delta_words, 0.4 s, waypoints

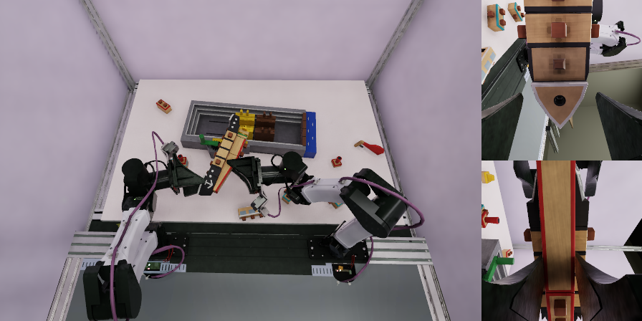R -43 719 374, -100 -5 -7, 6 -99 -15, 31. L -129 723 318, 97 2 22, 6 -99 -15, 85. Camera 935, -1 88 48, 100 2 0

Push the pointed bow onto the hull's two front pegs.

R right 1 away 2 tipaway 0 close 31 L left 41 up 22 away 30 ccw 13 open 1
